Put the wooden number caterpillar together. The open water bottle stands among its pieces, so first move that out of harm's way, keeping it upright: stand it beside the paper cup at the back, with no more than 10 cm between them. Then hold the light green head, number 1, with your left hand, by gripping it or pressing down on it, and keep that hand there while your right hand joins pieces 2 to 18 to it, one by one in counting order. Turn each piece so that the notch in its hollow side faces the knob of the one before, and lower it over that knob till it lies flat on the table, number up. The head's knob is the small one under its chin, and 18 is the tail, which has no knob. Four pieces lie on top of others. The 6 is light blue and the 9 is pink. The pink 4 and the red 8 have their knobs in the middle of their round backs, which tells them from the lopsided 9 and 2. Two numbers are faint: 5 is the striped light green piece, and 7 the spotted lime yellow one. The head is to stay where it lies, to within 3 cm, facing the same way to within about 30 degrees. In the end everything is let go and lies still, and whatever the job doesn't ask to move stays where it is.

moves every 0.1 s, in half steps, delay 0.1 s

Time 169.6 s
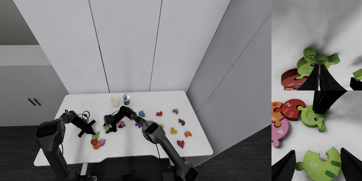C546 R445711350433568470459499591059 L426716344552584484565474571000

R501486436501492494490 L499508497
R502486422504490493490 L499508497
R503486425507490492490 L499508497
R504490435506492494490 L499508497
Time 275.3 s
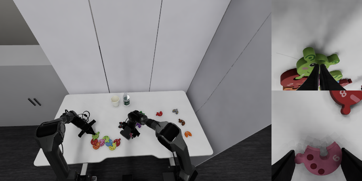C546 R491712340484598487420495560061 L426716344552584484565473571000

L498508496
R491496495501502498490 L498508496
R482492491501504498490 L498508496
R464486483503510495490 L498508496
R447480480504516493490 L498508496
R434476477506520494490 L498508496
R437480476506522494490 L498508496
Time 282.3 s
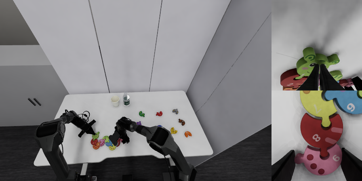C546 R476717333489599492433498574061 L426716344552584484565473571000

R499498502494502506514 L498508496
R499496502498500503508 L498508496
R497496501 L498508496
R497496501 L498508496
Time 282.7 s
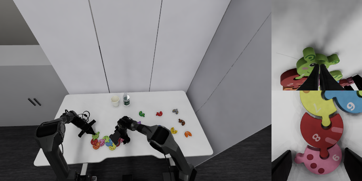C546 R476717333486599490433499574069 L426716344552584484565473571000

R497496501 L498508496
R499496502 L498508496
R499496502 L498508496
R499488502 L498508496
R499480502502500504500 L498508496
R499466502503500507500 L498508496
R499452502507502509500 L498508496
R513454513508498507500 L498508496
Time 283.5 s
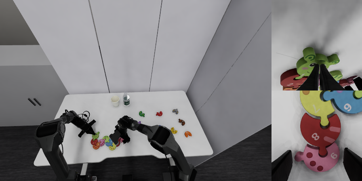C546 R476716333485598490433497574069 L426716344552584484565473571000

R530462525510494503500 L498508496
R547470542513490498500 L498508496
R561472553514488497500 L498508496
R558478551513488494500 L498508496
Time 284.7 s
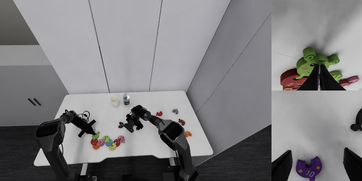C546 R499707356489599504422489562069 L426716344552584484565473571000

R541508529503490490500 L498508496
R534508525502492492500 L498508496
R527506521502494492500 L498508496
R519504516501496494500 L498508496
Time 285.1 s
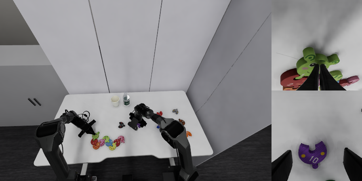C546 R505709360492600505420490559069 L426716344552584484565473571000

R515504514501496494500 L498508496
R515504514501496494500 L498508496
R517504515501496494500 L498508496
R519504516501496494500 L498506496
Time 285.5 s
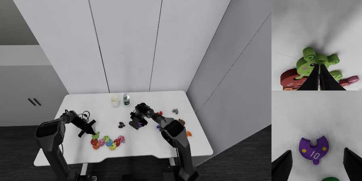C546 R507709362493600506419491557069 L426716344552584484565473571000

R518504513500496493500 L498508496
R513502510500496496500 L498508496
R510502506 L498508496
R508500502 L498508496
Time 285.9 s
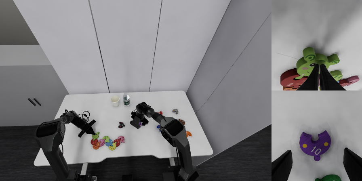C546 R509710364494600506418492556069 L426716344552584484565473571000

R506500501 L498508496
R504500500 L498508496
R504500500 L498508496
R504500500 L498508496
L498508496
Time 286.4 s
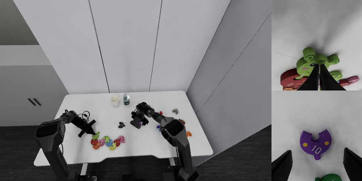C546 R509710364495600506417492556069 L426716344552584484565473571000

L498508496
L498508496
L498508496
L498508496
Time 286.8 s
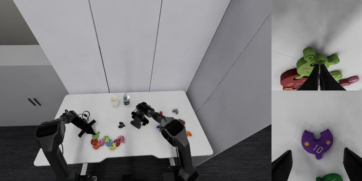C546 R510710364495600506417493555069 L426716344552584484565473571000

R494514499498498496494 L498508496
R490530497496494495494 L498506496
R489544496492494493500 L498508496
R491546495491494495500 L498508496
R491532495495496497500 L498508496
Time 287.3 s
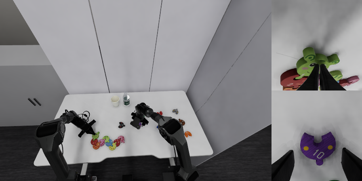C546 R510715364498600503416497555064 L426716344552584484565473571000

R493520496 L498508496
R492512498498498499500 L498508496
R492506498 L498508496
R490504497 L498508496
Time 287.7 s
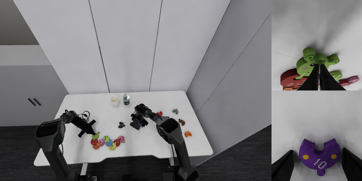C546 R510719364500600501416499554064 L426716344552584484565473571000

R493502496 L498508496
R493502496 L498508496
R493502496500498500492 L498508496
R493502496500498500492 L498508496
R493502496500498500485 L498508496
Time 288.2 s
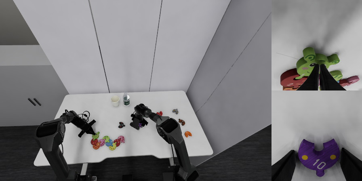C546 R510719364500600501416500554060 L426716344552584484565473571000

R495502497500498500485 L498508496
R497500498500500500485 L498508496
R498502499499500502485 L498508496
R500502500499500502492 L498508496
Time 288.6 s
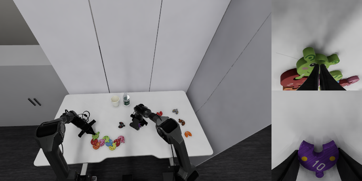C546 R509719364500600501415500553049 L426716344552584484565473571000

R500500500500500500492 L498508496
R500492500502500501492 L498508496
R500484500503500502490 L498508496
R500472500506500506490 L498508496
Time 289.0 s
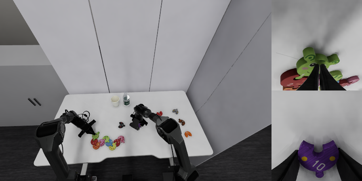C546 R509719364500600501415500553049 L426716344552584484565473571000

R500458500508500507490 L498508496
R499462502506500506490 L498506496
R502474501 L498508496
R502484501 L498508496
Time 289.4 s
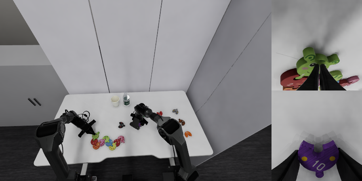C546 R509715364499600503415497553049 L426716344552584484565473571000

R502488501 L498508496
R500488500 L498508496
R499488502 L498508496
R500490500 L498508496
R501494498 L498508496
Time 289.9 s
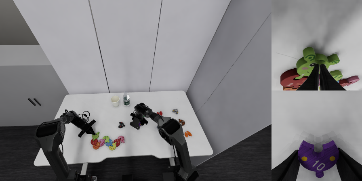C546 R509714364498600504415496553049 L426716344552584484565473571000

L498508496
L498506496
L498508496
L498508496
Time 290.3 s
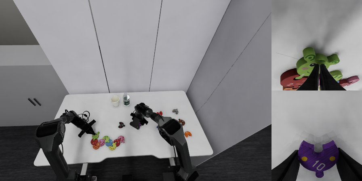C546 R509713364498600504415496553049 L426716344552584484565473571000

L498508496
R493494491500506500490 L498508496
R486488480500512500490 L498508496
R472478460499524502490 L498508496
R459472443497534501490 L498508496
R469480454497526501490 L498508496
R470488449494528499490 L498508496
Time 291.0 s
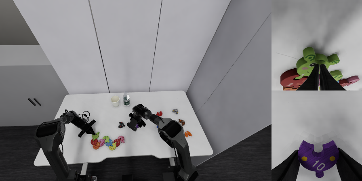C546 R504710358496600504422494562049 L426716344552584484565473571000

R468494441493532496490 L498508496
R467496438491534495490 L498508496
R460496430492536493490 L498508496
R457498428492536493490 L498508496
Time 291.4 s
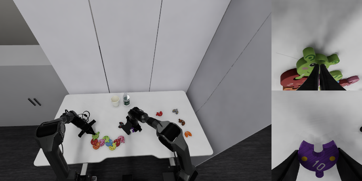C546 R497708349497600502432497574049 L426716344552584484565473571000

R459498431494536494490 L498508496
R459498431497536493490 L498508496
R458498433497536493490 L498508496
R461498437497536493490 L498506496
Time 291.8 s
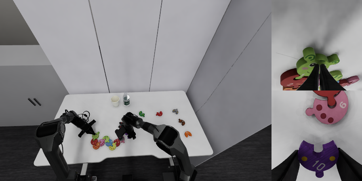C546 R489708337499600498447501585049 L426716344552584484565473571000

R474498459499524495490 L498508496
R476498470500520496490 L498508496
R477500472502518497490 L498508496
R479500473502518497490 L498508496
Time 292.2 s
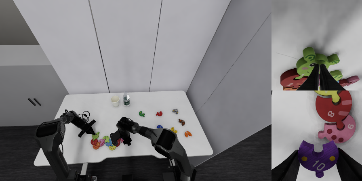C546 R484708329501600497459503591049 L426716344552584484565473571000

R480502474500516496490 L498508496
R488502486500510496490 L498508496
R495504497500530496490 L498508496
R499504502500552496490 L498508496
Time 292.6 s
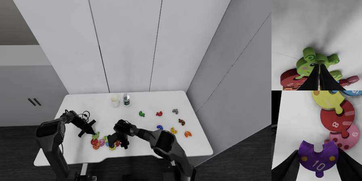C546 R481707325501600497467503594049 L426716344552584484565473571000

R500504504501586494490 L498508496
R500504504501608494490 L498508496
R500504504501622494490 L498508496
R500504504501624494490 L498508496
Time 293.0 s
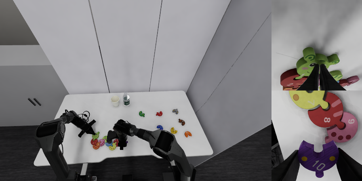C546 R481707325501600497512503599049 L426716344552584484565473571000

R500504504503610495490 L498508496
R500504504502594497490 L498508496
R500508504500558496490 L498508496
R501514503499530495490 L498508496
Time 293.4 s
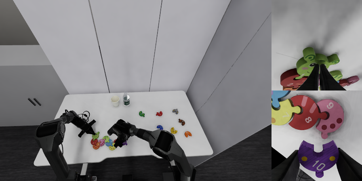C546 R481707326501600498565501576049 L426716344552584484565473571000

R501518505499512495490 L498508496
R500520507499506495490 L498508496
R499514506 L498508496
R500512507 L498508496
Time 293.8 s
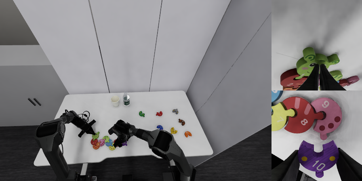C546 R481710326503600497570500571049 L426716344552584484565473571000

R501512510 L498508496
R503512511 L498508496
R503514511 L498508496
R503512511 L498508496
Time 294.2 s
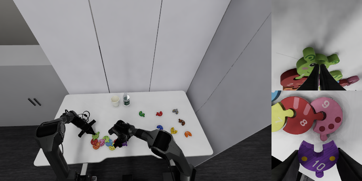C546 R481711326504600496570500571049 L426716344552584484565473571000

R503510511 L498508496
R502510508 L498508496
R502508508 L498508496
R502508508 L498508496
R502508508 L498508496
R500506507 L498508496
R500502504 L498508496
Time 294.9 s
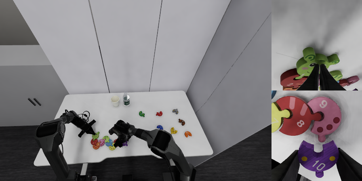C546 R482712326505600496571500571049 L426716344552584484565473571000

R498498503 L498508496
R498498503 L498508496
R498498503 L498508496
L498508496
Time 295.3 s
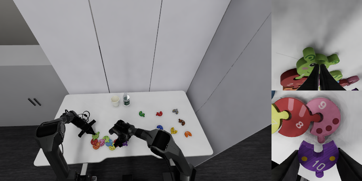C546 R482712326505600496571500570049 L426716344552584484565473571000

L498508496
L498506496
L498508496
R503502502 L498508496
R505502503 L498508496
R506504506 L498508496
R507508504 L498508496
R505512503 L498508496
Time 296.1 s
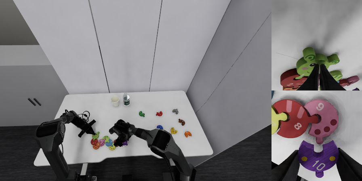C546 R482712327504600496572500570049 L426716344552584484565473571000

R506516501 L498508496
R507516500 L498508496
R507512497 L498508496
R507508497 L498508496
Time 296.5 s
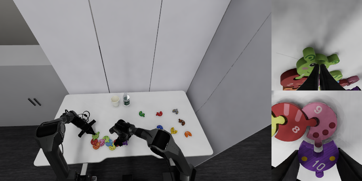C546 R482713328504600496572500569049 L426716344552584484565473571000

R507506497 L498508496
R507506497 L498508496
R507506497 L498508496
R505506496 L498508496
R504504498 L498508496
L498508496
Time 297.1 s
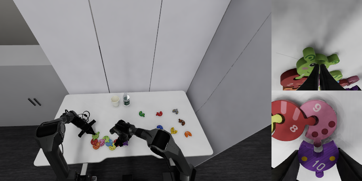C546 R483714328504600496572499569049 L426716344552584484565473571000

L498506496
L498508496
L498508496
R500500500 L498508496
R500502500 L498508496
R500506500 L498508496
R500508500 L498508496
R498508499 L498508496
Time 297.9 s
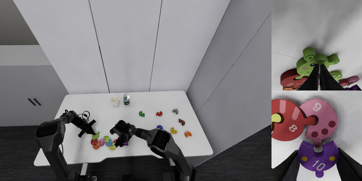C546 R483715328504600496572500570049 L426716344552584484565473571000

R500508500 L498508496
R500508500 L498508496
R500508500 L498508496
R500510500 L498508496
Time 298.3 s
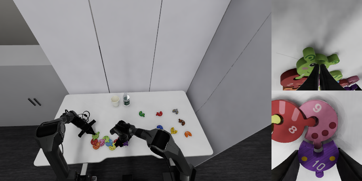C546 R483715328504600496572500570049 L426716344552584484565473571000

R501510498 L498508496
R501510498 L498508496
R501512498 L498508496
R501510498 L498508496
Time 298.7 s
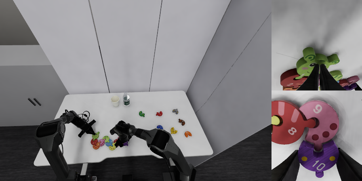C546 R483716328504600496572500570049 L426716344552584484565473571000

R501508498 L498508496
R500504500 L498508496
L498508496
L498508496
L498508496
L498508496
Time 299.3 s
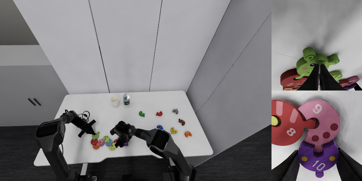C546 R483717328504600496572500570049 L426716344552584484565473571000

L498508496
L498508496
R498504499 L498508496
R498510499502500504490 L498508496
R500508500 L498508496
R500508500504500505490 L498508496
R498502499504500505514 L498508496
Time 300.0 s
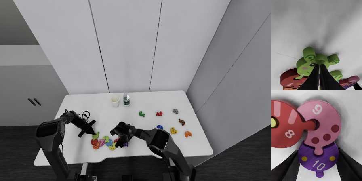C546 R483718328503600497572500570049 L426716344552584484565473571000

R498500499502500504507 L498508496
L498508496
L498508496
L498508496
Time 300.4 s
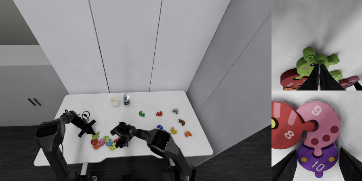C546 R483719328502600498571500570056 L426716344552584484565473571000

L498508496
L498508496
R501492498 L498508496
R501484498502500501500 L498508496
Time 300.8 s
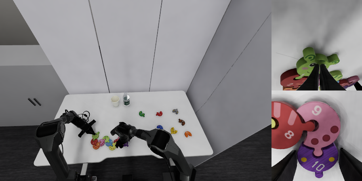C546 R483719328502600498571500570056 L426716344552584484565473571000

R501468498504500505500 L498508496
R500454500505500508500 L498508496
R504454512507508509519 L498508496
R508462521509514505519 L498508496
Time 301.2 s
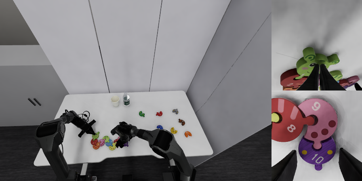C546 R483715328499600500571501570060 L426716344552584484565473571000

R516466535510528503510 L498508496
R525466552511538502500 L498508496
R532466563513544501500 L498508496
R534468567512546500500 L498508496
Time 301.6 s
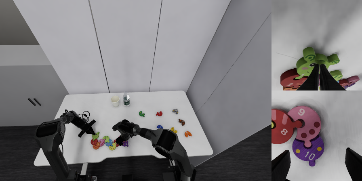C546 R485711332498600505580499560074 L426716344552584484565473571000

R533474569513548501500 L498508496
R532478571512548500500 L498508496
R532480571512548500500 L498508496
R531482572512548500500 L498508496
